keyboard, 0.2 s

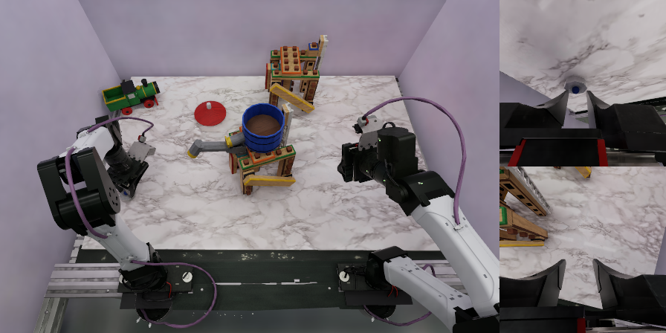R 280 672 376, -20 65 73, 96 -1 26, 58. L -384 817 363, 0 100 -3, 89 -1 -45, 37. Camera 848, 0 88 48, 100 0 0

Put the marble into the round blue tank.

L> x1
